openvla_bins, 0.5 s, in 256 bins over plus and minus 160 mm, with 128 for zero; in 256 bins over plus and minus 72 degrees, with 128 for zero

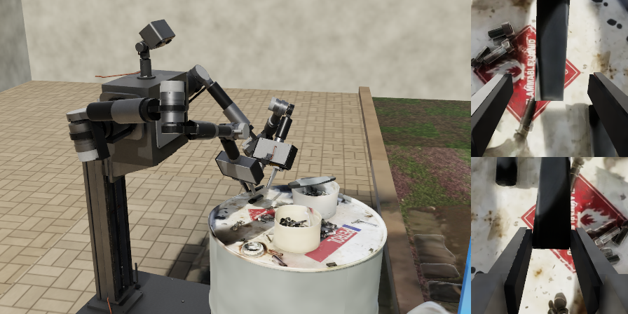R 51 117 1881, 31 68 67, 79 21 -58, 22. L 100 97 1936, -36 92 -15, -78 -21 58, 44. Camera 856, 0 -94 -34

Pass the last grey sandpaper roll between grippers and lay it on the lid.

127 128 128 128 128 128 138 128 130 129 128 127 128 0
